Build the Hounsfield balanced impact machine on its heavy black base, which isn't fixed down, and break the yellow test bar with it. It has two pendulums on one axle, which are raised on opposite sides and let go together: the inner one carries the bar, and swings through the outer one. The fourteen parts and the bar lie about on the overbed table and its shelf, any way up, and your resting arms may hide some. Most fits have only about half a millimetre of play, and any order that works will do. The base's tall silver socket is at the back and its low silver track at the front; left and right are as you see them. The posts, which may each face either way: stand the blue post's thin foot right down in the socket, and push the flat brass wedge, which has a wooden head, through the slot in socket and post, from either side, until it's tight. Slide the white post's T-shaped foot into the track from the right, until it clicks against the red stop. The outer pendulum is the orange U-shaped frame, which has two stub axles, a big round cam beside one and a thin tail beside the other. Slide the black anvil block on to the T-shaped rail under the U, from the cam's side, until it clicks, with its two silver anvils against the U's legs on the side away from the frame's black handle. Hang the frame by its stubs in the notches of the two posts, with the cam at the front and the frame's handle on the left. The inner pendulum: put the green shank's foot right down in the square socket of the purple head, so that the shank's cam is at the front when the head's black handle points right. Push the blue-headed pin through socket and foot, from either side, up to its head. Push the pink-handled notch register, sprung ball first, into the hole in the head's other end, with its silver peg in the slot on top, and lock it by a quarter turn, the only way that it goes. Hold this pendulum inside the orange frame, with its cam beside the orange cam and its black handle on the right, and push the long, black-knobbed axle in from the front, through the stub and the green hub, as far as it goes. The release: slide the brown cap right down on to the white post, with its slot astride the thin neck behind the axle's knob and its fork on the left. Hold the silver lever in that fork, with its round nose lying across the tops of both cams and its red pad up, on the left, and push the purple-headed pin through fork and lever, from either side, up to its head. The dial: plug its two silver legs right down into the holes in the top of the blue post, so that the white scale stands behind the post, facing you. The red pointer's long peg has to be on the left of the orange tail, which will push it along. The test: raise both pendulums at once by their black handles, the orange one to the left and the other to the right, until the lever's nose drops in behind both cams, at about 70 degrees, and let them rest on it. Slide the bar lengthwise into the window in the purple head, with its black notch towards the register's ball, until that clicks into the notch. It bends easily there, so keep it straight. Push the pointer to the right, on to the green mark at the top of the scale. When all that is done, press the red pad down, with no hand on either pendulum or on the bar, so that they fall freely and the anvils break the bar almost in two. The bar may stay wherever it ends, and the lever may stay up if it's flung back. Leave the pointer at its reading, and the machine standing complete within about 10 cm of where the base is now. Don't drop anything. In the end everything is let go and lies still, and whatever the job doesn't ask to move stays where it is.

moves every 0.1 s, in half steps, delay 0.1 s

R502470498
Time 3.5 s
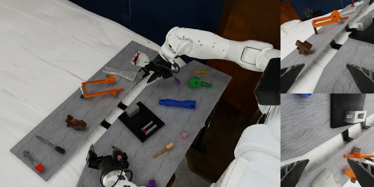C551 R505710435443580482437444446082e619663429 L467711353467538587588544514081e567699284

R505438494500498498500
R518418482500486496500
R534418465499476494500
R557436456503466492500
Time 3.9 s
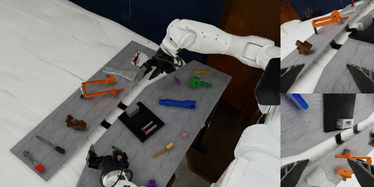C551 R509699431447582477439445443082e620659431 L467711353467538587588544514081e567699284

R572450449509460491500e534442524
R581484458521460488479e545448517
R583508470531462491479
R581536476539466492473
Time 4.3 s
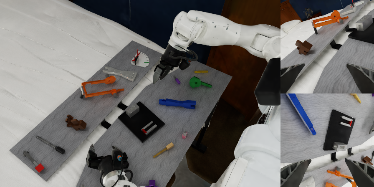C551 R525693420462589473458458420063e627650434 L467711353467538587588544514081e567699284

R579554478543468490484
R574560469543466488491
R570560467541466488500e526480501
R558546468533472489500
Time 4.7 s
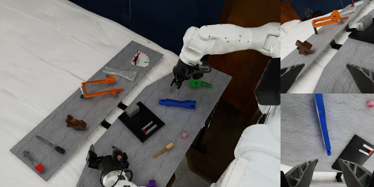C551 R538703416471595492474485405047e634648434 L467711353467538587588544514081e567699284

R545532474525476491500
R522516484513486495500
R506502497
R500498504
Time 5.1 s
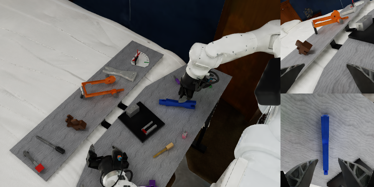C551 R545709411477597503487499401046e636645434 L467711353467538587588544514081e567699284

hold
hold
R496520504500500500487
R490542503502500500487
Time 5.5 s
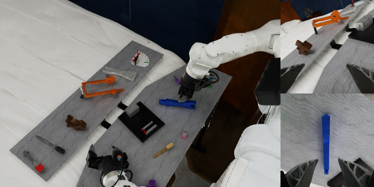C551 R544709412476597504487500401041e635646434 L467711353467538587588544514081e567699284

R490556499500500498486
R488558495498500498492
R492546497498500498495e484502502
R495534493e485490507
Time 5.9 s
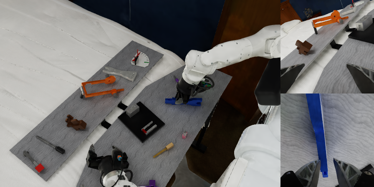C551 R543720412477597503487500401027e633650433 L467711353467538587588544514081e567699284

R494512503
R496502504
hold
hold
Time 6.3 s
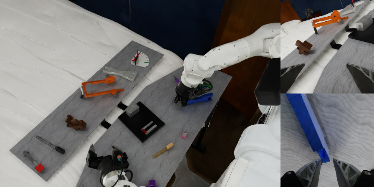C551 R542722412477597504487501401026e632649434 L467711353467538587588544514081e567699284

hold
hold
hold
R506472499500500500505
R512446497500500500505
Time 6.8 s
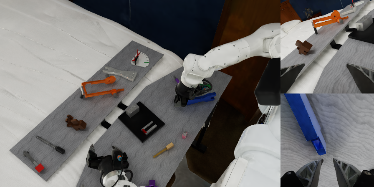C551 R542720411477597503487500401028e633647434 L467711353467538587588544514081e567699284

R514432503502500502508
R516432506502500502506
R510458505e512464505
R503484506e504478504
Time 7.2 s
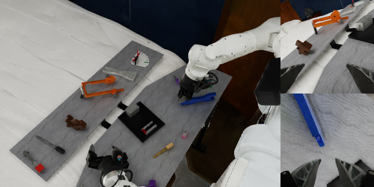C551 R545709411476597503487500401036e635642435 L467711353467538587588544514081e567699284

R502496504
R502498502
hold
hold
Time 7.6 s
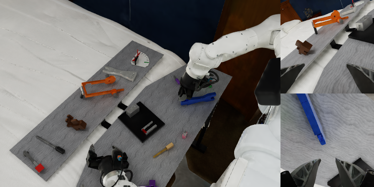C551 R545708411476597504487501401036e638639435 L467711353467538587588544514081e567699284

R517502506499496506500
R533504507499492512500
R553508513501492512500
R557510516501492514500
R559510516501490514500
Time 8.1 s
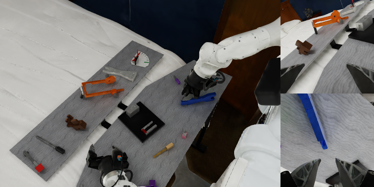C551 R550708412466594501494499400036e647634432 L467711353467538587588544514081e567699284

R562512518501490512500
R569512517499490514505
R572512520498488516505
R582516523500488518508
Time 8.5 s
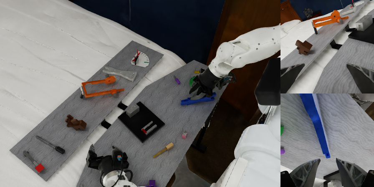C551 R561709414451587495506497400040e662617422 L467711353467538587588544514081e567699284

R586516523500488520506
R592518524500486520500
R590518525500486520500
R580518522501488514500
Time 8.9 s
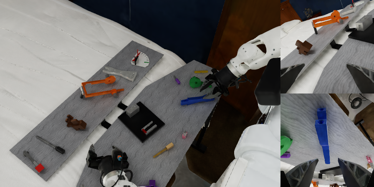C551 R576711418436576488518499402046e668605413 L467711353467538587588544514081e567699284

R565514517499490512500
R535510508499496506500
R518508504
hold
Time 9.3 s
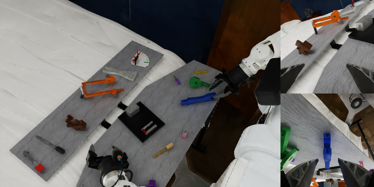C551 R584713420432572485522500402046e669602411 L467711353467538587588544514081e567699284

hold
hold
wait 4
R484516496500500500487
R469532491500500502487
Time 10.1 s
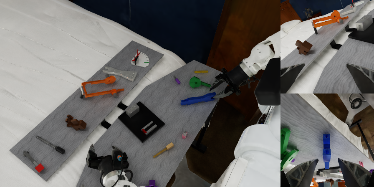C551 R583714420433573486521501402041e668604413 L467711353467538587588544514081e567699284

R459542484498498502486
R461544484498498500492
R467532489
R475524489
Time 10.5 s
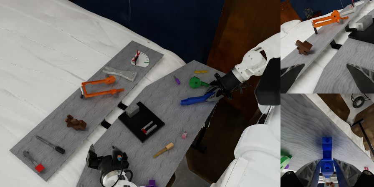C551 R576721418432572485522501402027e666611418 L467711353467538587588544514081e567699284

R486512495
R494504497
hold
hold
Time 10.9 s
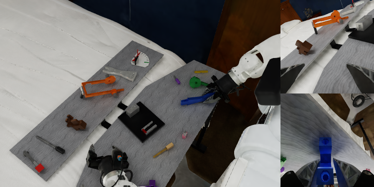C551 R575723418432572485522500403027e665613420 L467711353467538587588544514081e567699284

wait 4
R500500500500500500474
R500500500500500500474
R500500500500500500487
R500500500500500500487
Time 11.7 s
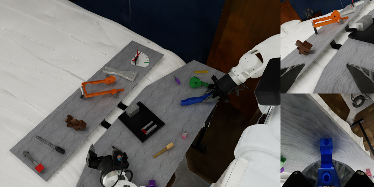C551 R575723418432572485522500403014e665613419 L467711353467538587588544514081e567699284

R500500500500500500487
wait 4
R498482500498502500490
R494462497496504500490
R472452497487518493490
R454454495475530487490
R435454487467538487490
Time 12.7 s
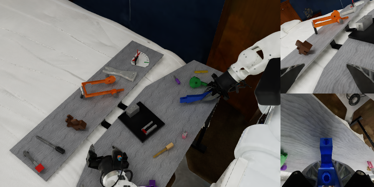C551 R571716416436575485509488401014e666612418 L467711353467538587588544514081e567699284

R429462487463542484490
R422462480463540486490
R423464482463538486490
R428464480465536486490
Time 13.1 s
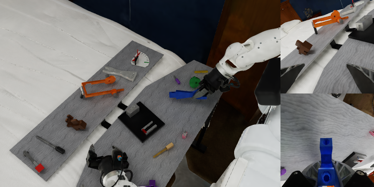C551 R558710414442580483474462411014e663618422 L467711353467538587588544514081e567699284

R429466485467536487490
R429466483465536484490
R429466485465538484490
R425464482463540486490
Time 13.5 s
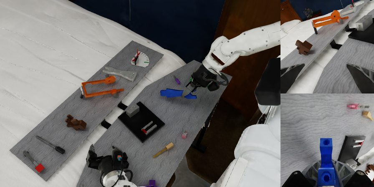C551 R546705411448583478444448436014e655627428 L467711353467538587588544514081e567699284

R423464482463542484490
R423464482462542482490
R420462480459542484490
R420462480459544484490
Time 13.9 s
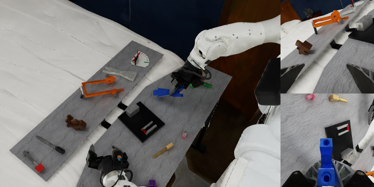C551 R532699408451583471421445475014e641636434 L467711353467538587588544514081e567699284

R422464480460544482490
R422462480460544482490
R422462480460544482490
R424464480460544482490
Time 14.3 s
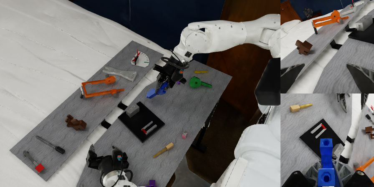C551 R519693405453581464412455514014e627642436 L467711353467538587588544514081e567699284

R424464480458544482490
R424464478458544482490
R424464480460544482490
R432474481463540484490
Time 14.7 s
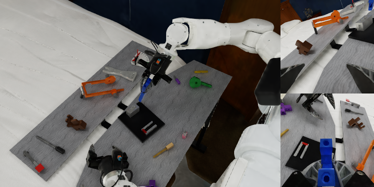C551 R504687402451576457419478554014e613646436 L467711353467538587588544514081e567699284

R440482482467534487490
R459500486477522490490
R475512489487514493490
R490510495492508497490
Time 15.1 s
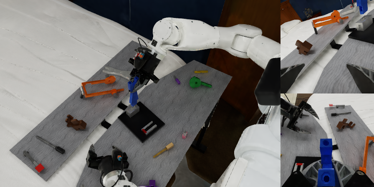C551 R494686399448572454433499574014e604650434 L467711353467538587588544514081e567699284

R496502496
hold
hold
hold
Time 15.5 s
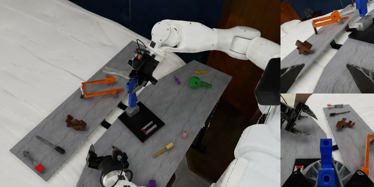C551 R493686399447571453433500575014e604651433 L467711353467538587588544514081e567699284

R500506500
R498514500
R498516500
R500514500
R500514500
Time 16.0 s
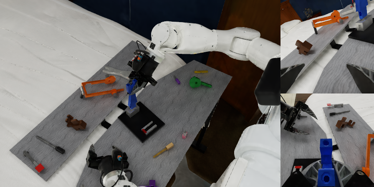C551 R493688399447570453433500575014e604652433 L467711353467538587588544514081e567699284

R500516500
R500514500
R500508500
R500504500
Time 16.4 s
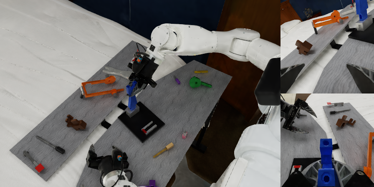C551 R493690399447571453433500575014e604653432 L467711353467538587588544514081e567699284

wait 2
R500514500
R500522500
R500524500
R502512500
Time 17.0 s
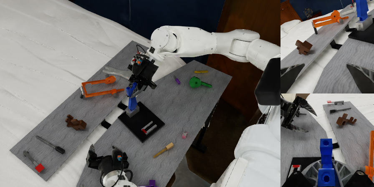C551 R493693399447571453433500575014e604654432 L467711353467538587588544514081e567699284

R502510502
R500512502
R500516502
R500514500
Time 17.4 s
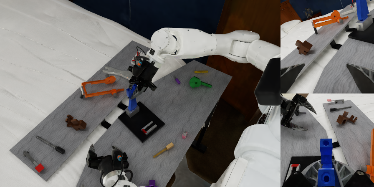C551 R493696399447571453433500574014e604655432 L467711353467538587588544514081e567699284

R500514500
R500510500
R500506502
R500504502
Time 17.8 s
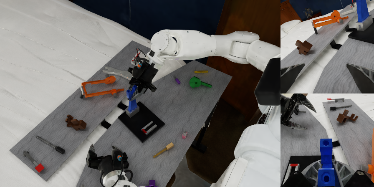C551 R493697399447570453433500574014e604655431 L467711353467538587588544514081e567699284

R500504500
R500504500
R500504500
R500504500
R500504500
R500504500
R500504500
R500504500
R500504500
R500504500
R500504500
R500504500502502498514
R500504500502502498511
R502504500500500500508
hold
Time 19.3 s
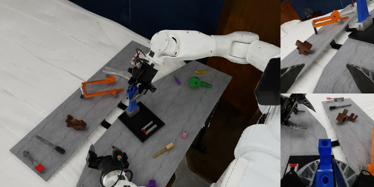C551 R493697399447571453434500575024e604655431 L467711353467538587588544514081e567699284

hold
hold
hold
hold
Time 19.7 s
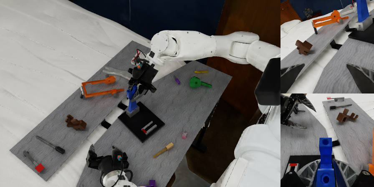C551 R493698399447571453434500575024e604656431 L467711353467538587588544514081e567699284

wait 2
R507490507 L504466500498502500500
R515480512 L508434501496504500500
R518472520 L536420504488518499500
R520470522 L564430505478530496500
